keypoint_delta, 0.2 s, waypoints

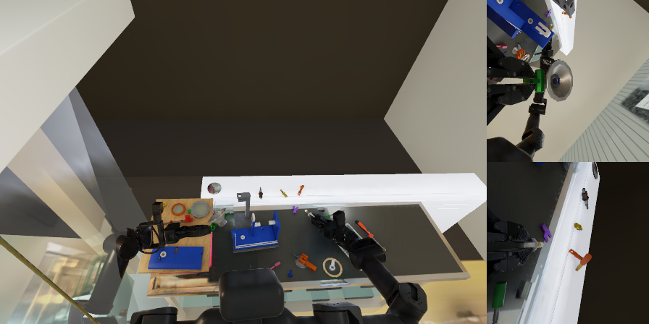R 392 1134 666, -44 46 77, 87 1 49, 10. L -125 877 454, 100 -7 6, 0 -64 -77, 8. Camera 1179, 1 73 68, 100 -2 0

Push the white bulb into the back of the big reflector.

R492474494509497508491494499 L547514488495498549492493530
